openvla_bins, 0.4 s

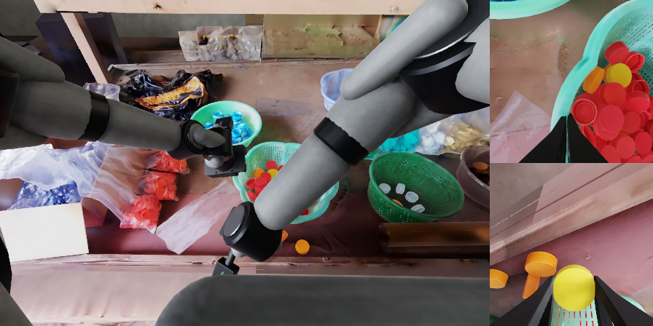R 25 172 563, 22 40 89, -85 -37 38, 33. L -20 15 650, 32 25 91, 95 -12 -30, 1. Base. Camera 564, 0 -69 -72

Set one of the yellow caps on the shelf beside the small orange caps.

130 132 137 129 129 128 82 128 128 128 128 128 128 0 128 128 128
